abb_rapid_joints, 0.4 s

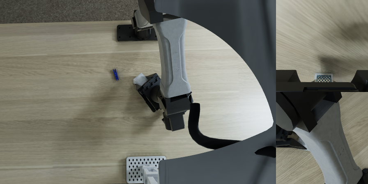R joints 12 115 67 -69 12 -25, 208 -11 24, -37 -30 -88, 64 -77 -1, 36. Camera 469 -27 769, -29 0 -96, 3 100 -1
MoveAbsJ [12.1,114.6,67.4,-68.9,12.3,-25.1], vmax, fine, tool0;
g_MoveTo 35.5;

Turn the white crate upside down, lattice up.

MoveAbsJ [9.2,99.3,62.1,-65.6,7.2,-30.4], vmax, fine, tool0;
g_MoveTo 0.0;
